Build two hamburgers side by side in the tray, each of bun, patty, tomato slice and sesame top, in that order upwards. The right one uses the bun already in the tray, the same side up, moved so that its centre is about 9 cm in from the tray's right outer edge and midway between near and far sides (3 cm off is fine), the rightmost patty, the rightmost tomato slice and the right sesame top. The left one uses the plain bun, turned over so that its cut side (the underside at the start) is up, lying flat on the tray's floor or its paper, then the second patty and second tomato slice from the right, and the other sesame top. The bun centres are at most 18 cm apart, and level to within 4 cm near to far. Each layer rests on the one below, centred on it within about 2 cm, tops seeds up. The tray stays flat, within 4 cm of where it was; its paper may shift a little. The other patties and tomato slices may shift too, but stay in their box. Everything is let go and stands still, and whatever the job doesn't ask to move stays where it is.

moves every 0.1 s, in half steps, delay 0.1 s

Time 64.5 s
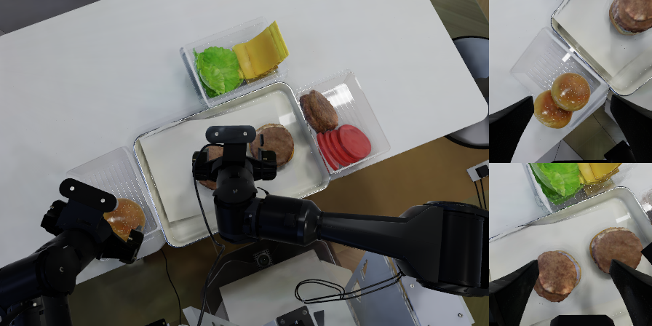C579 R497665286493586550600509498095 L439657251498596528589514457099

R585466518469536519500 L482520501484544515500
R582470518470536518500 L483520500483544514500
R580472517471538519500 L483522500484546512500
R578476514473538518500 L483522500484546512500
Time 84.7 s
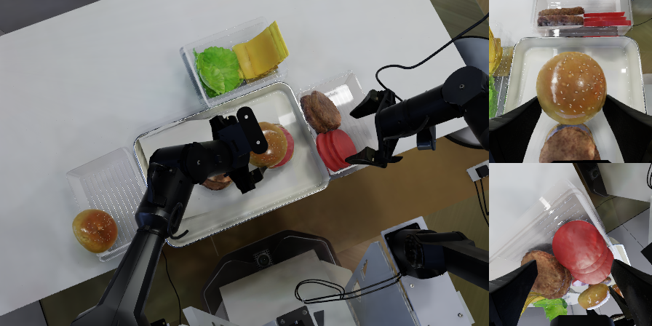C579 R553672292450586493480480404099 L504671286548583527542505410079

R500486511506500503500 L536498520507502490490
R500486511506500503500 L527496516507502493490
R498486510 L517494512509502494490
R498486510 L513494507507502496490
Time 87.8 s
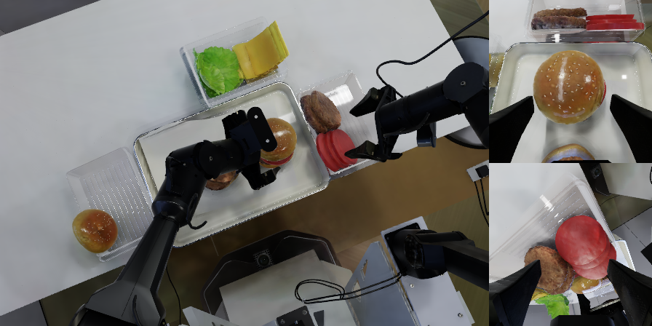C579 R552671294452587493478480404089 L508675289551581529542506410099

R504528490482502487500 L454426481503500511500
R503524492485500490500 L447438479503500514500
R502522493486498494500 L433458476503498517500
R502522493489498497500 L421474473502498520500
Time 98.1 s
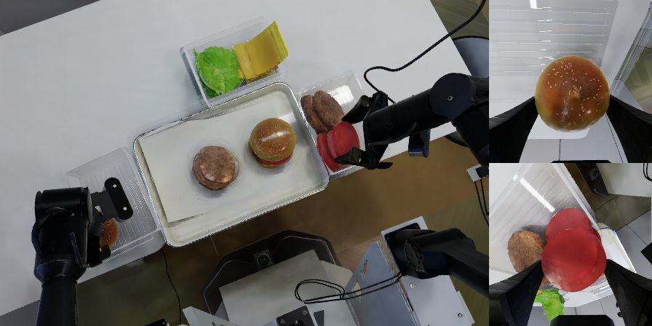C579 R544664289456590496480486403081 L421675244473595482546496412085

R451466498526458489490
R448470500526456489490
R446472502524456491490
R445474500524456491490
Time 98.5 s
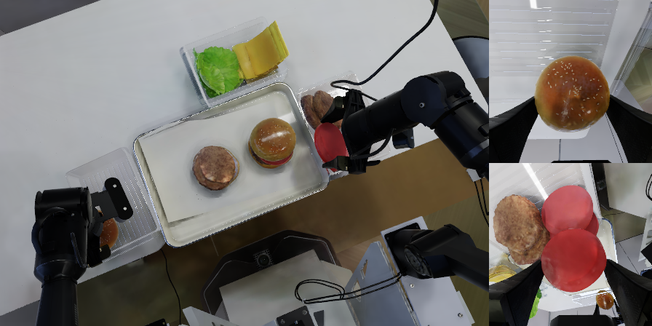C579 R535661287462593496504497400081 L421675244473595482546496412085

R443474499527456491490
R441474499527456491490
R438474502528456492490
R435478504530456491490
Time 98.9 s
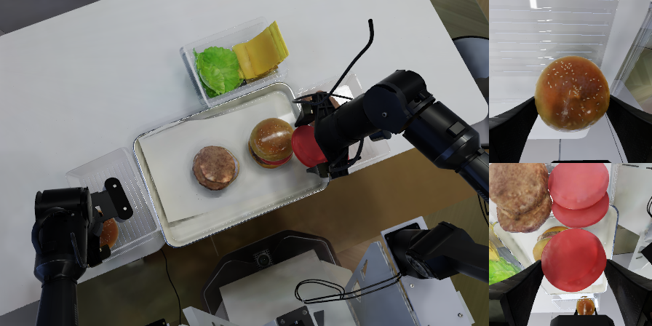C579 R525660285468595497528506404081 L421675244473595482546496412085

R431480503530454491490
R428484500530454491490
R426486499528454492490
R422490494528456492490
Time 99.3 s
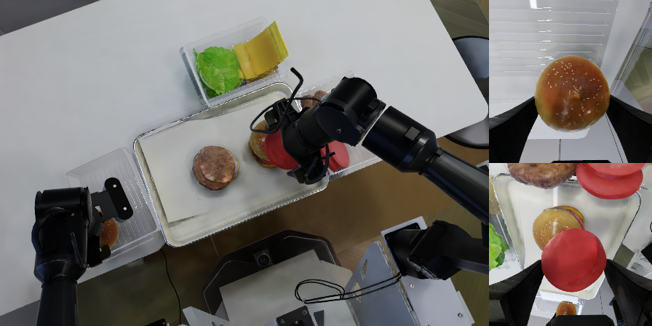C579 R513660283475597501553514416081 L421675244473595482546496412085

R420492491528456492490
R445488498523470495490
R445490500524472496490
R436494500526468495490
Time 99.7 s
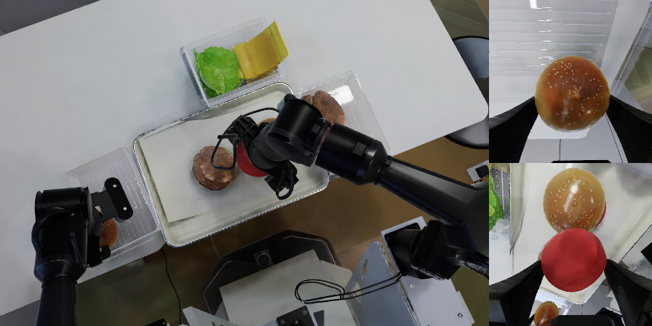C579 R502662280479598506569519430081 L421675244473595482546496412085

R448492503523474498490
R441494499524472496490
R431494500527470496490
R438490505526474498490
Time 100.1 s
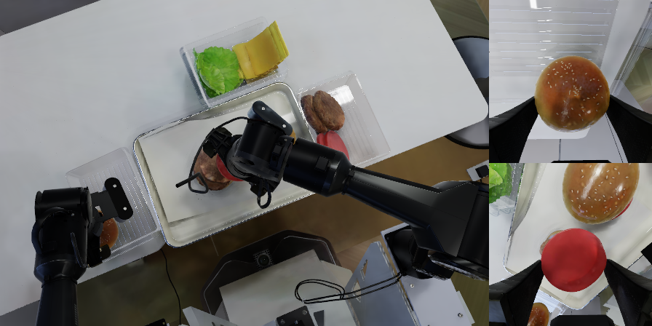C579 R491665278482598513580522443081 L421675244473595482546496412085

R450504503520478495490
R463512505514484495490
R470514509513488493490
R476510509511490495490
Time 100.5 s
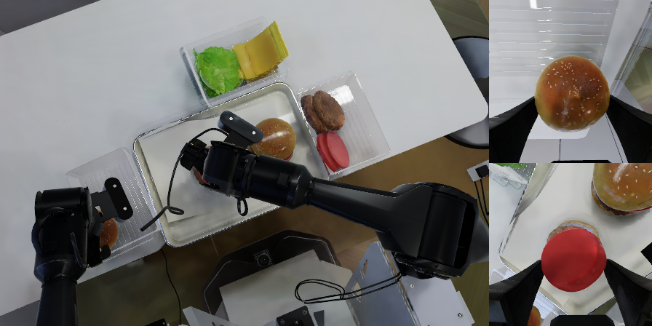C579 R484671277486598517586521453081 L421675244473595482546496412085

R484504512509494497490
R491498511507496499490
R494496511507498499490
R494492511506498500490
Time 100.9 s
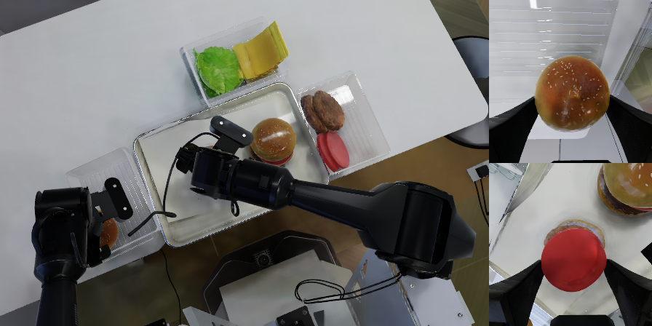C579 R483676277490598518588517455081 L421675244473595482546496412085

R494492511506498500490
R494492511
R494492511506498500490
R496488510
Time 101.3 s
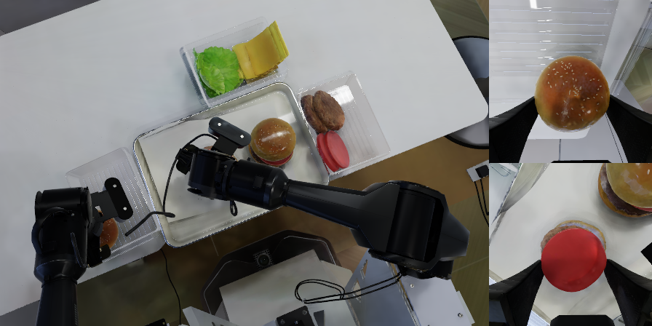C579 R483678277492598518588516455081 L421675244473595482546496412085

R496484510
R494482508
R494482508
R494482508
R494482508
R494482508
R496484510
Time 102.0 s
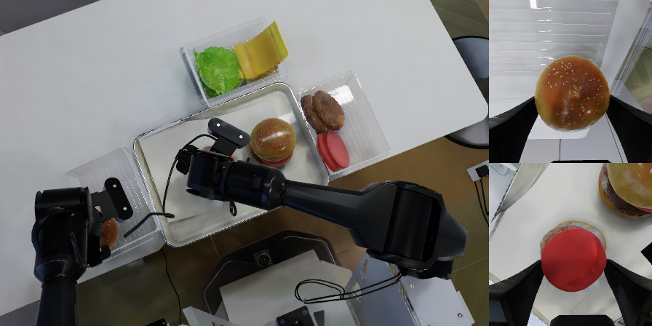C579 R483678277492598519588516456081 L421675244473595482546496412085

R497486508
R499490504
R499490504
R499490504
R499490504
R500492503
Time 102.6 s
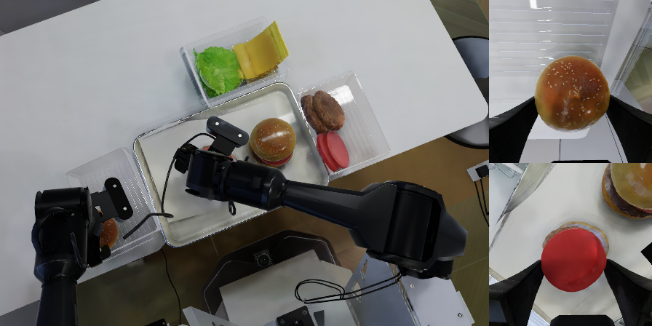C579 R482677278491598519588517456081 L421675244473595482546496412085

R501492504
R501494504
R501494504
R501494504
R501494501
R501494501
R501494501
R501494501
R501494501
R501494501
R501494501
R501494501500500500520 L500494500506502500490
R500494500500500500520 L500490500510504502490
R500476500501500507513 L500462503521508505490
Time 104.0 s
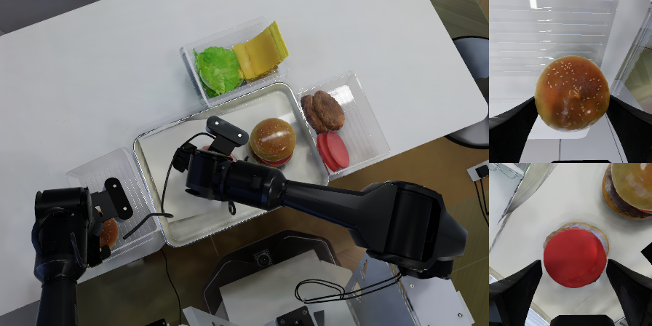C579 R482677278491598520588517456099 L421675244473595482546497411085

R500456500503498511500 L499436504530510508490
R514432500505488514500 L503418509539512506490
R530418502505478514500 L507412510542512504490
R554434504506466506500 L531430520543512492490
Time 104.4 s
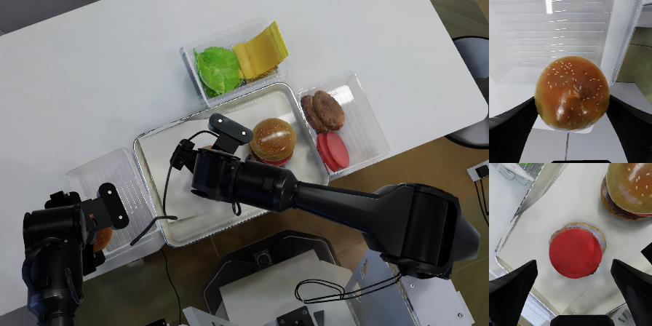C579 R485668277485597521589522461099 L421664244469595500541513410085

R566456508506458500500 L550450532541512480490
R573476507504454496500 L568472545537508470490
R575482506504454496500 L575488552535506464490
R548486504504468499500 L554490539526504475490
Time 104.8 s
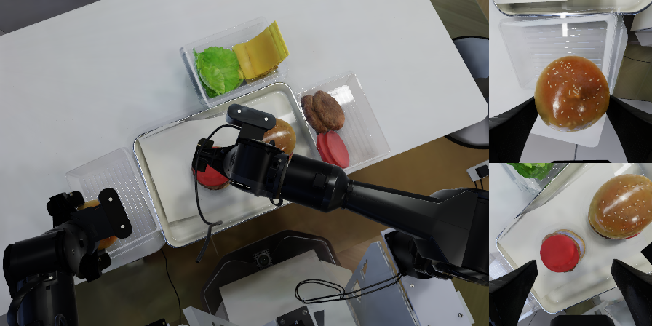C579 R497662279483596520597521484099 L431660249485597517540522411085

R548484504506468500500 L556492541525504474490
R557482504506464500500 L564498541523504466490
R548486504504470501500 L555498534520502472490
R552484505507470502500 L560502536518502469490
